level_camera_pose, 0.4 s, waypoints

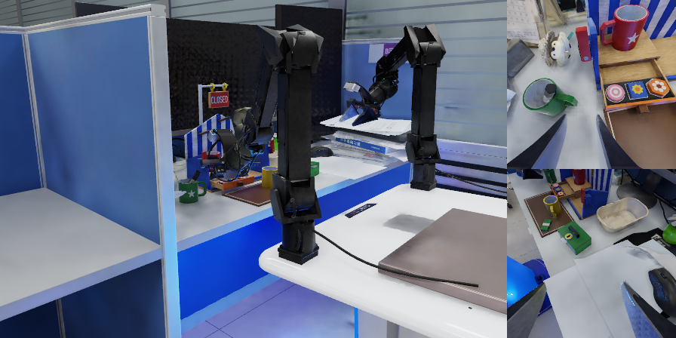R 321 197 1425, -76 62 -19, -25 -1 97, 87. L -94 300 1089, -51 62 59, 81 12 58, 34. Camera 365, 0 25 97, 100 0 0
R580549606424562481475499597087 L477575522449562559581512558034

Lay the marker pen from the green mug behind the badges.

R580549606424562481475499597088 L471572517465543583593529524033
